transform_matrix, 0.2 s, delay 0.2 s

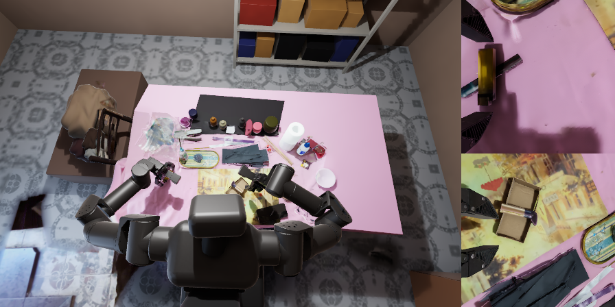R 302 -138 113, 16 26 -95, 90 -43 3, 42. L 329 342 5, 0 0 -100, -90 43 0, 101. Camera 45 -43 1295, 33 2 -94, 6 -100 0
right matrix: 0.400 0.902 0.160 0.302 0.864 -0.430 0.262 -0.138 0.306 0.033 -0.952 0.113; gripper: 0.042
left matrix: -0.433 -0.902 -0.002 0.329 -0.902 0.433 0.003 0.342 -0.001 0.003 -1.000 0.005; gripper: 0.101

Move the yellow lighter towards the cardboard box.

right matrix: 0.468 0.884 -0.003 0.278 0.884 -0.468 0.004 -0.065 0.003 -0.004 -1.000 0.088
left matrix: -0.433 -0.901 -0.003 0.329 -0.901 0.433 0.002 0.342 0.000 0.003 -1.000 0.005; gripper: 0.102
